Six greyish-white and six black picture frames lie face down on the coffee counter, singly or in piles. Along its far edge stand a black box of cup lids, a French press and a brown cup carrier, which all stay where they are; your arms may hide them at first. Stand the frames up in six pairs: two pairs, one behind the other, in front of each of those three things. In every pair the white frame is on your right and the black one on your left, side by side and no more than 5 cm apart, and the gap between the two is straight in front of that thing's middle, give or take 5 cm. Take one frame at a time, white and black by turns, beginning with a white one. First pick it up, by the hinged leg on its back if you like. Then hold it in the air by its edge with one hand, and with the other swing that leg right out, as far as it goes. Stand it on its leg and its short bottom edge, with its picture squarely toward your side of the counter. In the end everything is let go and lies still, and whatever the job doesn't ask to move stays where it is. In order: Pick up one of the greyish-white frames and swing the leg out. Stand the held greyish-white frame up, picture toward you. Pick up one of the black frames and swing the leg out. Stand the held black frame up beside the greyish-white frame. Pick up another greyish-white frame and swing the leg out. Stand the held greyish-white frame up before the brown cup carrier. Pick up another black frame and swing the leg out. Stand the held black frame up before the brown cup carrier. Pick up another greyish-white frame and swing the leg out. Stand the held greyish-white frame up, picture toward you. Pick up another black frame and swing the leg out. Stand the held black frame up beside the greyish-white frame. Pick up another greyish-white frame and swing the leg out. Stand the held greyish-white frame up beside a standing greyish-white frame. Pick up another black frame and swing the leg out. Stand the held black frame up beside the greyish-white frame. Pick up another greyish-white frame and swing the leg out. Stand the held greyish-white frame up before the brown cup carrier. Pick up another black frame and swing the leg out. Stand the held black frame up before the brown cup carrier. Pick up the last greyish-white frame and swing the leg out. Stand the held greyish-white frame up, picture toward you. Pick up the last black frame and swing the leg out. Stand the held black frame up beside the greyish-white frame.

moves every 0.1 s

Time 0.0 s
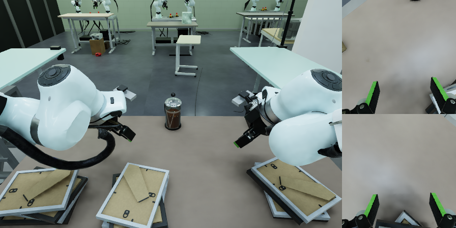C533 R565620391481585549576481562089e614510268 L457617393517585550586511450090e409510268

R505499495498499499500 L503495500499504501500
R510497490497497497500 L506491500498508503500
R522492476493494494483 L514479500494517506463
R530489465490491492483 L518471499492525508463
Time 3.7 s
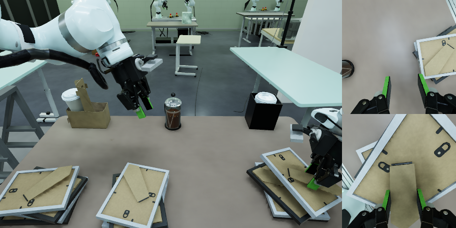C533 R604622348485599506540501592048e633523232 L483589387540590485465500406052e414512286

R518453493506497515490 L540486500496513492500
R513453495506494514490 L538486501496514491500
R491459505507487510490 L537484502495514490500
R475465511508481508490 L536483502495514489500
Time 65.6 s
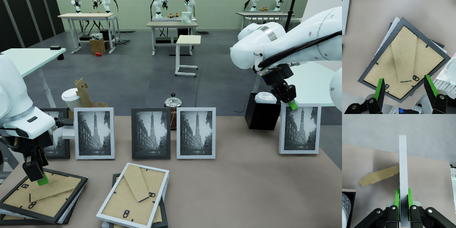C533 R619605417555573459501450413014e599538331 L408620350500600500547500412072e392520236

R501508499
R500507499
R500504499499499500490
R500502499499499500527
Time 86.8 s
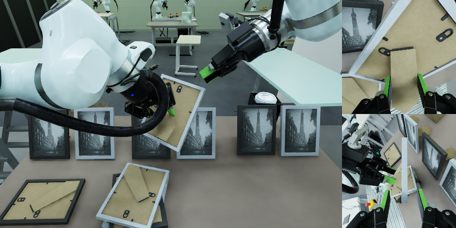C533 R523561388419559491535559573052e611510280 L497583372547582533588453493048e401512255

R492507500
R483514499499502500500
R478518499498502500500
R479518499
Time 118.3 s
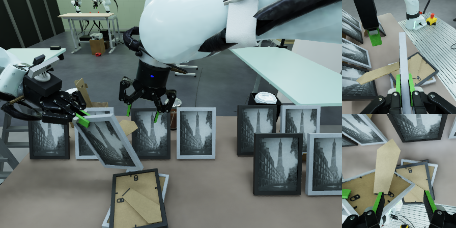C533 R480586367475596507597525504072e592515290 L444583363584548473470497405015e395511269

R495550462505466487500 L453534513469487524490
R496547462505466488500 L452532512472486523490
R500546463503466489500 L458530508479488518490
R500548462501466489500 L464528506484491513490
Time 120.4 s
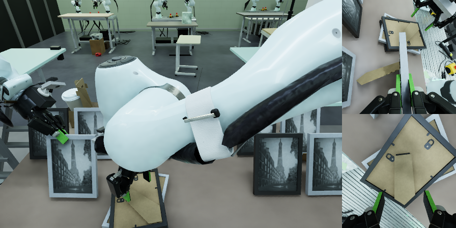C533 R478620338500600500562500579072e583519292 L421603369571561466501451413015e403512289

L501506499499498501490
L501507499
L502505499499499501490
L501503500
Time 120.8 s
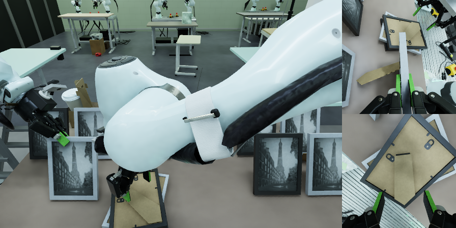C533 R478620338500600500562500579072e583519292 L422605368571561466503449414015e403512289

L501502500499499501528
L500502500500499500528
L496499502500500500528
L492496503500500500518
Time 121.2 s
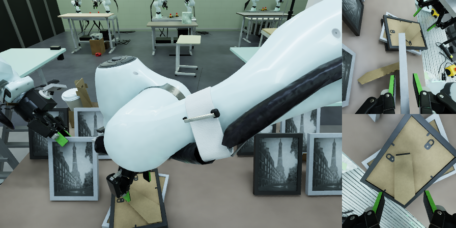C533 R478620338500600500562500579072e583519292 L421605369572561466503449414039e403513289

L483486508501501500507
L476478511503503499500
L475472510507506496500
L478472508509509494500
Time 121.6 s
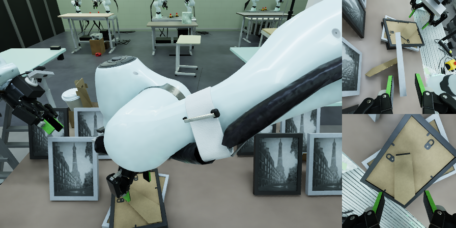C533 R478620338500600500562500579072e583519292 L413595373572560467496456410042e403513292

L487480504509508494510
L493487502507506495510
L499496500504503498509
hold
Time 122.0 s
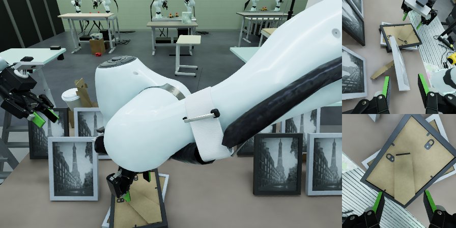C533 R478620338500600500562500579072e583519292 L410590373573559466487464408052e403514294

hold
L499502499
L499502499
hold
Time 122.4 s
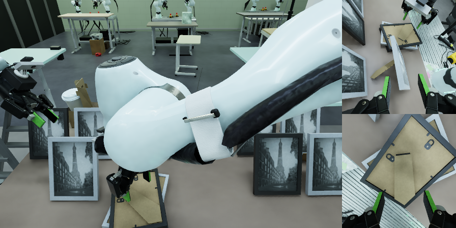C533 R478620338500600500562500579072e583519292 L410590373573559466487464408053e403514294

hold
hold
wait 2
R500506500
R501512500
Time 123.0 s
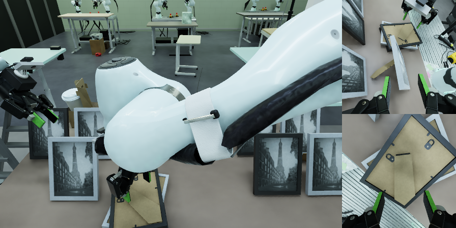C533 R478622338500600500562500579072e583519293 L410590373573560466487464408053e403514294

R501525500499500501500
R501532501
R500533501
R499528501500499501500
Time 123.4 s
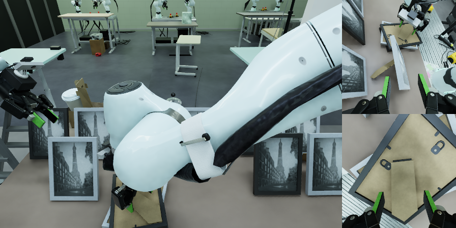C533 R478634338499600499562502579072e580521296 L410590373573560466487464408053e403514294

R500515500
R501508500
hold
hold
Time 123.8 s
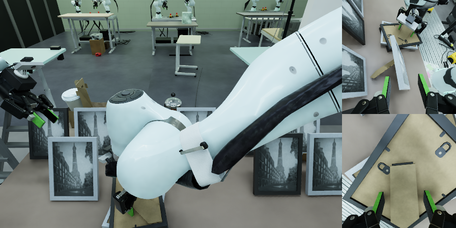C533 R478637338498600499561502579072e579522297 L410590373573560466487464408053e403514294

R500500500500500500460
R500501500500500500460
R500500500500500500460
R500501500499500500460
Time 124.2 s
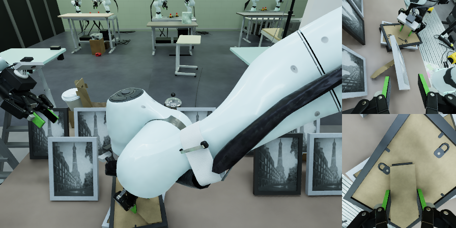C533 R478637338498600499561502579049e580522296 L410590373573560466487464408053e403514294

R501500499500500501460
R502498499500500501460
R505487497503500505460
R508477495505500508490
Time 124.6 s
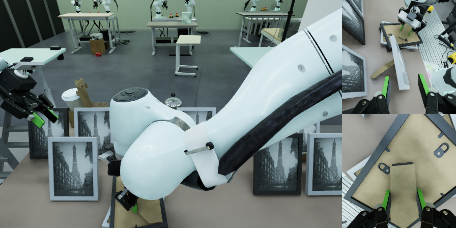C533 R479634338494600502561503579048e583520293 L410590373573560466487464408053e403514294

R514460490508501512490 L501493500502502498500
R519454486509501513490 L501487501504503497500
R520450489510497513490 L502474501507506495500
R520450492509493512490 L502466502510508493500
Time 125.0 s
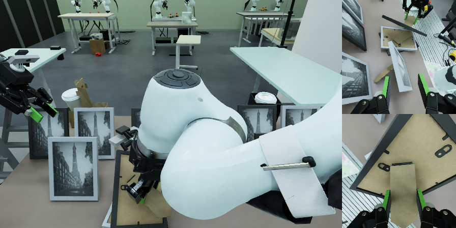C533 R486616334476596514559503581048e599512277 L411583374574559467479473406053e403513292

R510451506508484508490 L504460502511509492500
R502453516508476505490 L504459502512510492500
R492456529508469502490 L507459502513510491500
R487457534509464501490 L508459503513510491500
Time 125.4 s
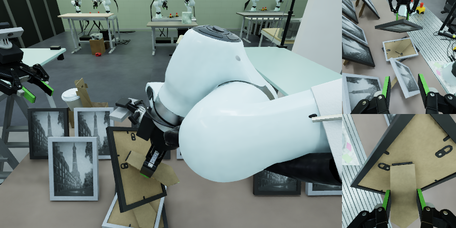C533 R486598342464592515524493597048e606510271 L413566374576556467464494407053e402513291

R484458536508462502490 L512461503513510491500
R484461534507463503490 L514462502514511491500
R490475521504477503490 L510478502508506494500
R490473521504476504490 L513479501508506494500
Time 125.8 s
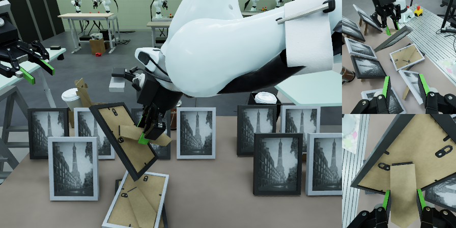C533 R481585354457590507480483597048e603511279 L418554375577554466453513413053e402513290

R487468525507466505490 L519475501512509491500
R484455538505460508490 L529468500514510491500
R485454541504460509490 L530471499514509492500
R485458532503464509490 L534479498513509491500
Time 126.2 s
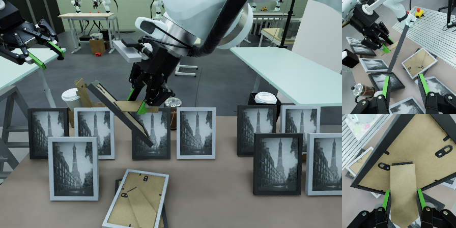C533 R476571368448585489436471571048e595514290 L429542375579551466445536425053e402512287

R486460527502468508490 L536483498513508492500
R490468520501477506490 L532489498510506493500
R493475514499484504490 L526491498508505495500
R496487504500492502490 L513495498504503496500
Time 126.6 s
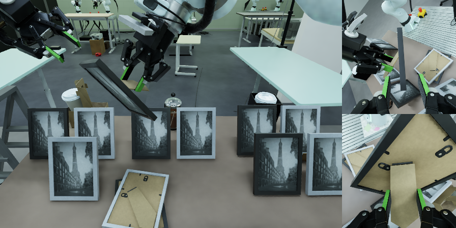C533 R473561376448581474420465549048e587521303 L441537374580549466442550436053e402511283

R498492499 L508498500502501498500
R499495498 L503499500
R499495497
R500495498
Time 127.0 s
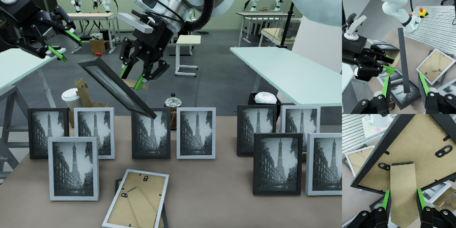C533 R472560376448581473420465548048e586522305 L442537373581548466442552437053e402511283

R500496498
R500497499
hold
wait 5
L504503498
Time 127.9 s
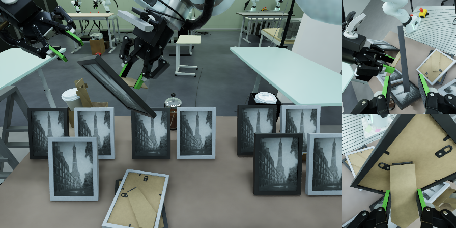C533 R472559376448581473420464548048e587522304 L442537374581548466442552437053e402511282

L508506496
L516512491499499501500
L521515487498499502500
L521514487
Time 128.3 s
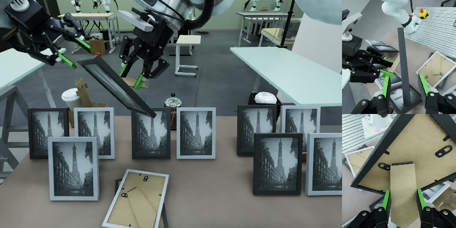C533 R472559376448581473420464548048e587522304 L449541370580548465442550436053e401511278

L517513490
L508508495500499501460
L503504496500499501460
L500500499500500501460
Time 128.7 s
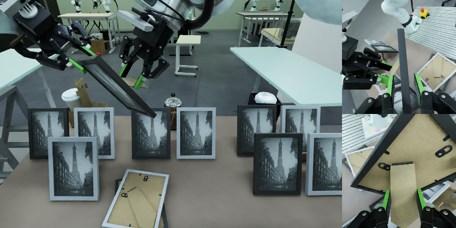C533 R472559376448581473420464548048e587522304 L452544369580549466442549435034e401511275

L500501499500500500461
L500501499500500500472
L500501499500500500483
R501498500503502499490 L500501499500500500486
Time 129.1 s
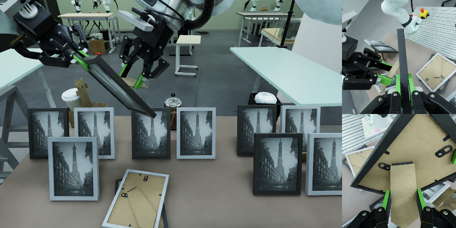C533 R472559376448581473420464548048e587522304 L452544369580549466442549435015e401511275

R502497501506503497490 L500501499500500500486
R504493501513507493490 L500501499500500500486
R505490501518509491490
R506487500522511488490
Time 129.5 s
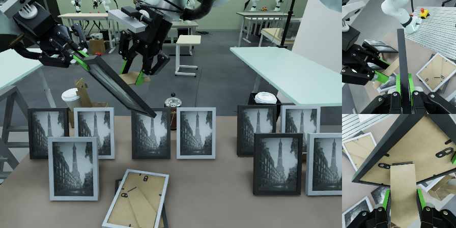C533 R474556376456590495420463548048e589518297 L452544368580548466442549435015e400511275

R506486499523511488490
R505488500521510489490
R504489499519509491490
R502493500513506495490
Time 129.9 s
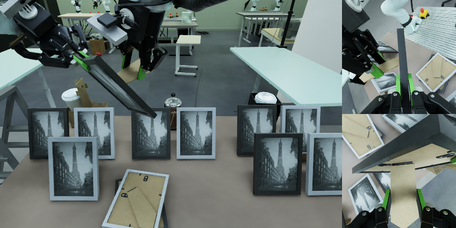C533 R476552376471592525421462548048e591515289 L452544368580549466442549435015e400511275

R501495500508504497490
R500497501503501500490
R500497501
R501497501501500500524
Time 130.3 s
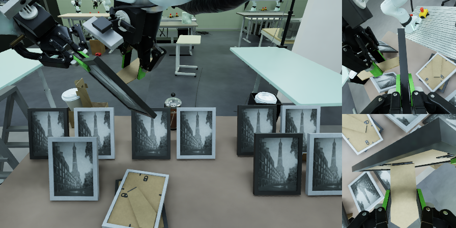C533 R476551376473592529421461548048e591515288 L452544368580549466442549435015e400511275

R501496501501500500524
R505489502501500500524
R510485502500500500517
R514488501497505500508 L493497500497499502490
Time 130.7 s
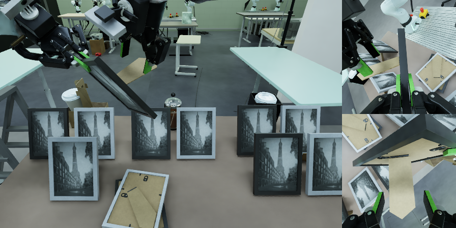C533 R479546376473591530423460550072e592515288 L452544368580549465442548434015e401511275

R513492500495509501500 L486497501494497504490
R506511493491519502500 L468498504488493510490
R500527487488528504500 L456500505483489514490
R494544481486534503500 L443501504479487517490
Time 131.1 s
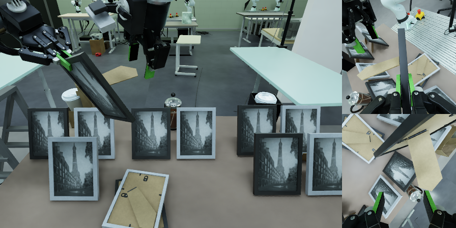C533 R481551373477594525446467577072e592515288 L438544370577554465446524419015e401511279

R493549478486537503500 L438503503477485518490
R494552475487537502500 L436510502478485519490
R496552474488537502500 L438516500479485519490
R497552473489537501500 L442526497481485517490
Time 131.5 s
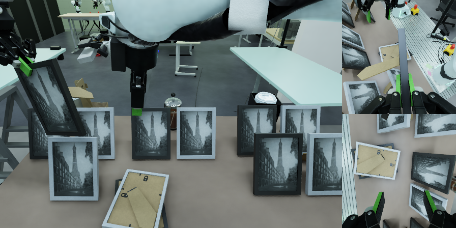C533 R479572362486598516498484599072e589515288 L412550370569562463466483407015e401512288

R498553473489536501500 L444534497483486515490
R498556472491535500500 L449544496486488513490
R499558472492534499500 L455549496488489511490
R499560473493532498500 L462556497491491509490
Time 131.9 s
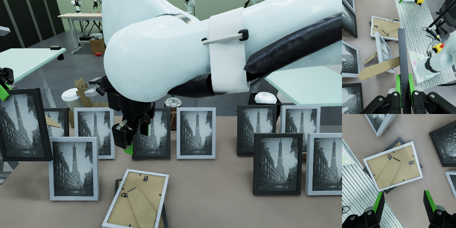C533 R478595351493599508548497588072e587516288 L392569368564567462488460409015e401514294

R498560474493531498500 L465558496492492508490
R498559477494529497500 L469560496494495506490
R498556477495527497500 L474559498496496505490
R498542484497520498500 L481551500497497504490
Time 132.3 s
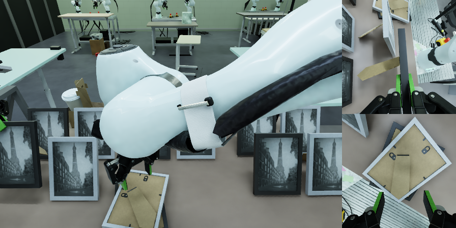C533 R477618341499600501579500561072e582519290 L380593367562569462499452412015e401517301

R499531489498513499500 L487542502498498502490
R501514495499506499500 L494525503
R501507497 L497516504
R501502499 L500504502
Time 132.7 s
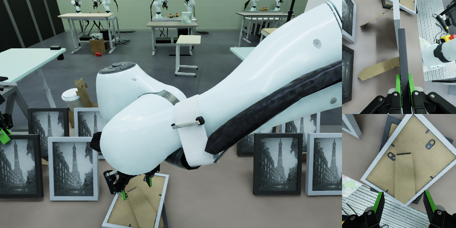C533 R477624339500600500584500554072e580520291 L377603368562569462501451413015e402519306

hold
R501501499
R501501499
R501501500
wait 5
L500502500
L500504500
L500506500499500501490
L500507500
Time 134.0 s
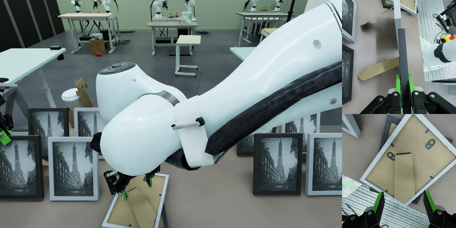C533 R477624339500600500584500554072e580520291 L377605368562569461501450413015e402519306

L500506500
L500505500
L499503500500500501528
L500502500500500501528
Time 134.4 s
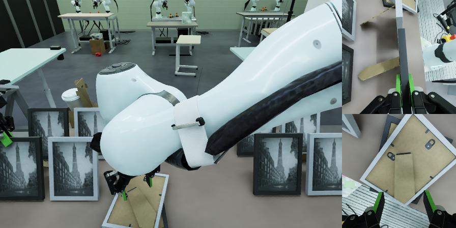C533 R477624339500600500584500554072e580520291 L378606368561569461501450413020e402519307

L496498502500500501528
L493494504500500501518
L487485508500501500507
L485479512501502499500
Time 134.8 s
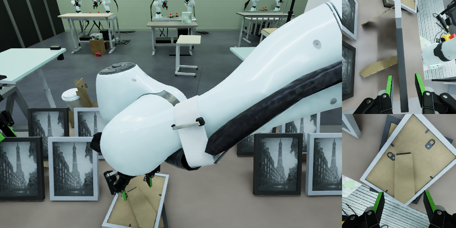C533 R477624339500600500584500554072e580520291 L375601370561569462501451413042e401520308

L493476511504505498500
L503476507506508498500
L511484500506508498510
L512490496505507499510
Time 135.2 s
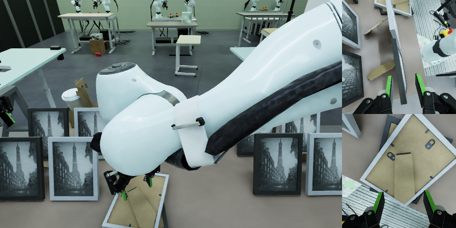C533 R477624339500600500584500554072e580520291 L376592372560570461490458410048e401520308

L507499496503503499509
L501502499
L498503500
L499503501
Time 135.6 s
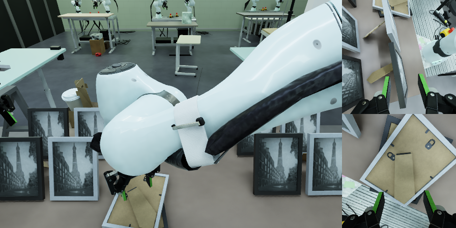C533 R477624339500600500584500554072e580520291 L378592371560570462489460409053e401518305

L499503501
L499503501
hold
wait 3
R500506500
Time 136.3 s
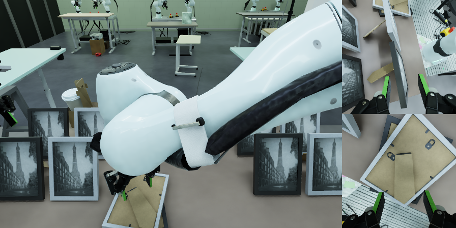C533 R477624339500600500584500554072e579520291 L377592372560571462489460409053e401519306

R500512500
R500525501500501501500
R499533502
R500533502499502501500
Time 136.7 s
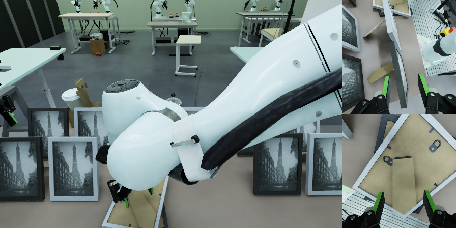C533 R478634339499600500585501553072e577522292 L377592371560571462489460409053e401519305

R499528501 L500499500
R499515500 L507497499501502499500
R498509499 L513494498503504499500
R499502500 L525488496505507498500
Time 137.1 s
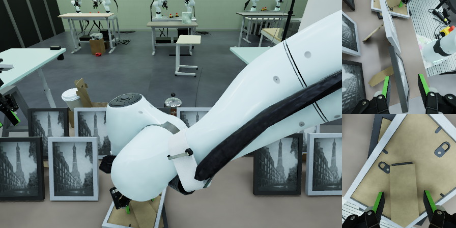C533 R478641339499600499585501552072e575524294 L381591371559571461484463409053e402517303

L531485495507508497500
R499501500500500500460 L536483494508509496500
R499500500500500500460 L538484494508510497500
R499501500500500500460 L539483493508510497500
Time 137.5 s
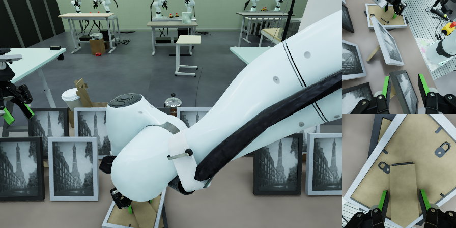C533 R478640339499600499585501553054e575524294 L396584369557572461469475408053e402513292

R499500500500500500460 L539482494508510497500
R500499499501500501460 L537482494508510496500
R501496499502500501460 L537482495508511496500
R503486496505500504460 L538482495508511496500
